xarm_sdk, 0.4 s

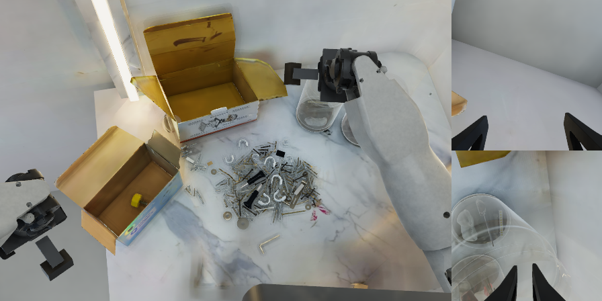R 646 -96 146, 43 1 -90, 90 0 43, 14. L 286 460 195, -2 42 -91, -68 66 32, 69. Camera 155 96 966, 36 2 -93, 6 -100 0
right.set_servo_cartesian([645.9, -96.3, 145.8, 154.8, -0.4, 90.4])
right.set_gripper_position(130)
left.set_servo_cartesian([285.8, 460.1, 195.2, 160.3, 15.5, -139.8])
left.set_gripper_position(651)

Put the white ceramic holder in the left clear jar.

right.set_servo_cartesian([633.9, -97.6, 184.3, 149.3, -0.1, 90.8])
right.set_gripper_position(127)
left.set_servo_cartesian([286.1, 459.9, 195.3, 160.3, 15.5, -139.9])
left.set_gripper_position(665)
